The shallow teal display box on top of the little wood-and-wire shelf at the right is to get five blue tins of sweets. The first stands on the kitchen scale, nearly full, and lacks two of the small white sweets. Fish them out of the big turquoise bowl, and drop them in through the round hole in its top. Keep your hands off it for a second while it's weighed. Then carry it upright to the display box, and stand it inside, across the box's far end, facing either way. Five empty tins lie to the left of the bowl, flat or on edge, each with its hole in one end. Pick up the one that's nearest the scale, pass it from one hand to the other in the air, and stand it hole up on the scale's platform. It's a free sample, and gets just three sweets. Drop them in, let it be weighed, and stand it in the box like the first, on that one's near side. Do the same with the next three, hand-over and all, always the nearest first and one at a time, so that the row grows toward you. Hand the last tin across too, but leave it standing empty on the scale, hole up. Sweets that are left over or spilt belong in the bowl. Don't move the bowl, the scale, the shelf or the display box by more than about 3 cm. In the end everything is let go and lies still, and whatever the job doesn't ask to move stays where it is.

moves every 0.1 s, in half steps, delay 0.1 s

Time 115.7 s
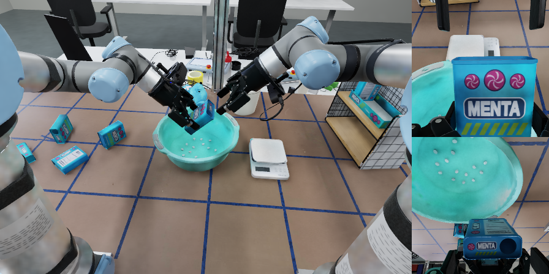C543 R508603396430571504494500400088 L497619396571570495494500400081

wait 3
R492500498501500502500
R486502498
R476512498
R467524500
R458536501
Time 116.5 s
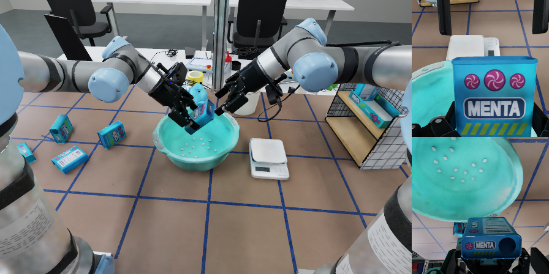C543 R506604395429570504494501400088 L497619396571570495494500400081

R454544502
R458542503
R464538503
R475528502
R483520502
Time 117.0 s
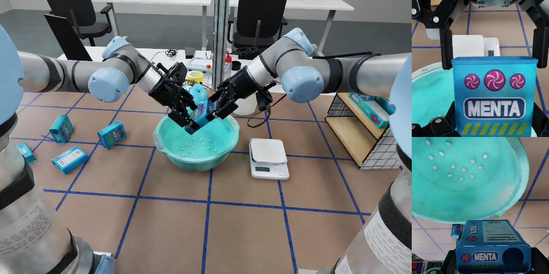C543 R500609396429570505494501400088 L497619396571570495494500400081

R491512502500500500491
R496508501500500500491
R499504502500500500460
R502500501500500500460
R502500501500500500460
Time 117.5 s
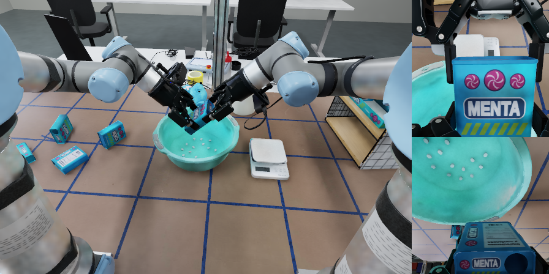C543 R498610396429570505494501400081 L497619396571571495494500400081

R504500501500500500460
R504500501500500500460
hold
L500498500500500500514
L500498500500500500507
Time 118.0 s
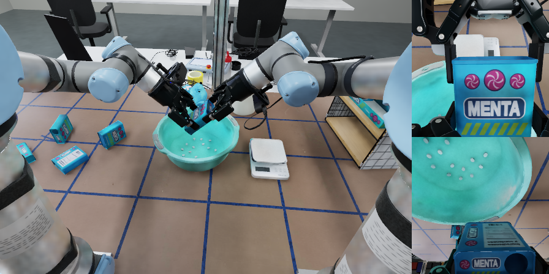C543 R498610396429570504494501400081 L497619396571571495494500400081

L498498499500500500507
L498496499500500500507
L485484502500500500507
L472472503
R518500503506486493490 L439460511501494504500
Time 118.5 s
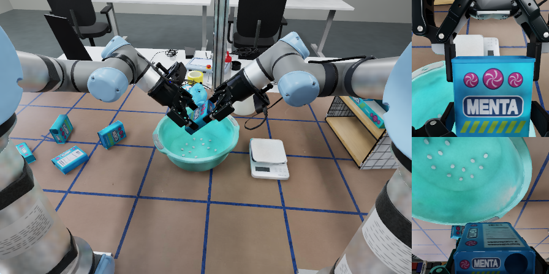C543 R499611396429570504494501400081 L496618396571570495494499400087

R536500505511472489490 L410450520502490509500
R574498516525440478490 L369456535501478519474
R606500522534414466490 L338466548501468527474
R640500527545388456490 L310478561499458535474
R664500531551370449490 L293488569496452538490
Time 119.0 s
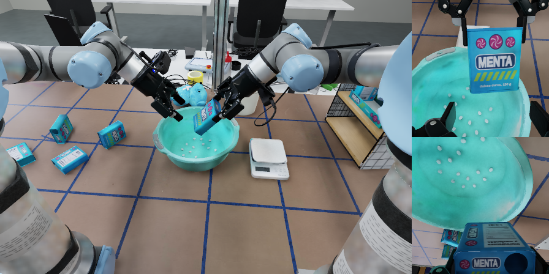C543 R506611397435576497516509402081 L482612400566575501502500400083

R680500533554360444490 L282494574493448542483
R689498536555352442490 L277498577491444543500
R693508539555352440490 L273500576489444543500
R694518541555352440490 L272500578486442544500
R686556541550366445490 L270500578484444543500
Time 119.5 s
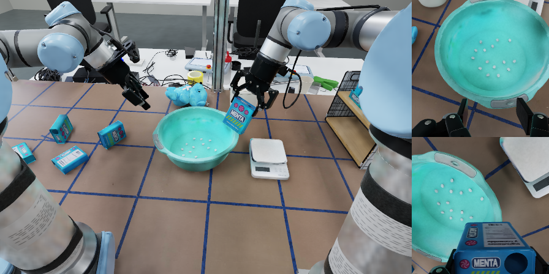C543 R533612402468594486580519442081 L450611411547587513528499404061

R677590541546378450490 L270502578480444542500
R648630533535408462490 L271502576479444540500
R623660528526432472490 L271502576477442539500
R584660518515458481490 L271522576474442536500
R555654510509476490490 L271540576472442536500
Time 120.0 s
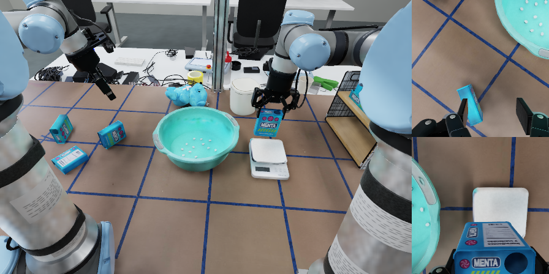C543 R557627408496600498600504499081 L416611423523596515555500417061

R532620504503488495490 L286582572471446532500
R516590502502494499490 L301616565472450528500
R508560500 L339630552477460523500
R504538501 L371634542481468518500
R502522501 L414608527489480511500
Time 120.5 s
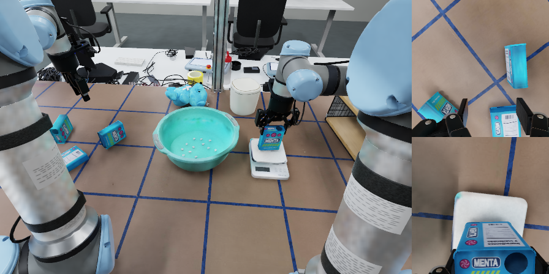C543 R563644409500600501600500507081 L383625434503600503577499436061

R500512500 L446580517492488506500
R499506502 L471550509495494505500
R498504501 L484530504
L491518502
L495510503
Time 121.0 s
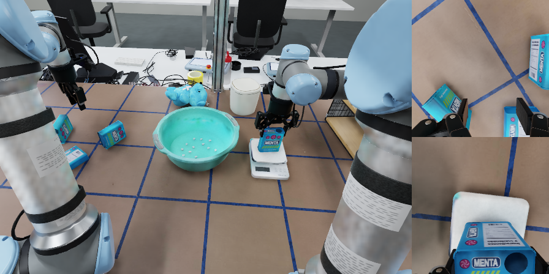C543 R563646409500600501600500507081 L377634436500600500580500440061

L498506501
L498504501
L499502502
hold
hold
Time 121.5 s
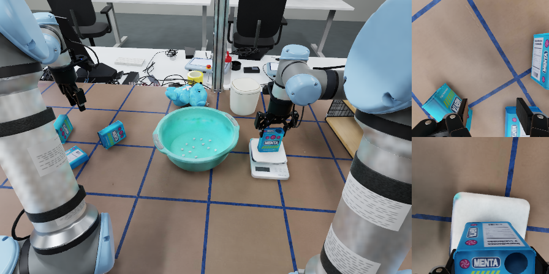C543 R563646409499600501600500507081 L376636436500600499580500440061

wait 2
R502498501501500498514
R502498501501500498508
R502496501501500498508
R502494501500500500508
R500478500500500500505
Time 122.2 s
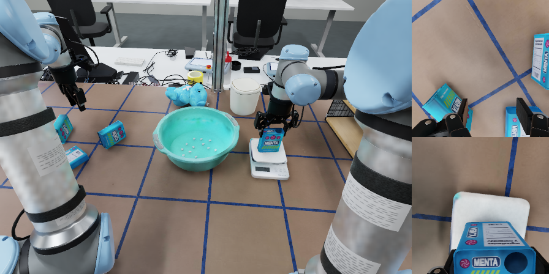C543 R563646409500600501600500507088 L376636436500600499580500440061

R500460500
R496440501
R494426500
R464424503500498500460
R438426506500496500460
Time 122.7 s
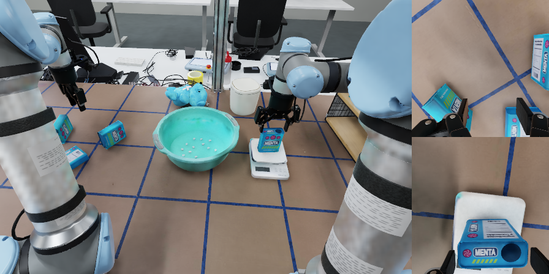C543 R562640409500600500600500507088 L376636436500600499580500440061

R389446512500492500460
R349464516500488500490
R313480519500486500460
R290492521498486499467
R275502521498484499473
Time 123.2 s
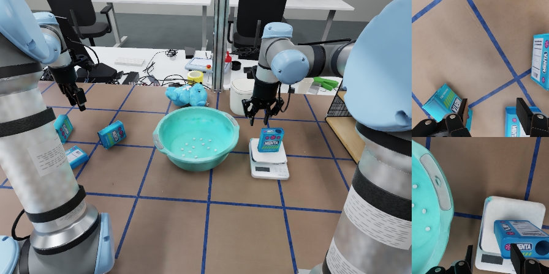C543 R542632412500600501599500512047 L376635436500600499580500440061

R269508521498484499474
R269538521500484500490
R271564522500484500500
R292610519500486500500
R313648517500488500500
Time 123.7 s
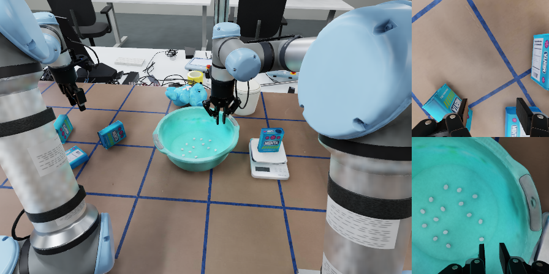C543 R508636415500600500598500520021 L376635436500600499580500440061

R358660512500490500500
R397662508499492502500
R437630504
R465600501
R482564499
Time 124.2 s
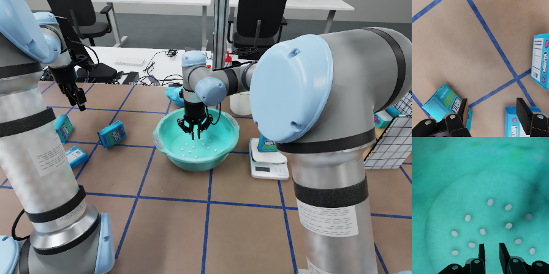C543 R490657417500600501597500525021 L376635436500600499580500440061

R492542498
R497524497
R499514498
R499510498
R499506498
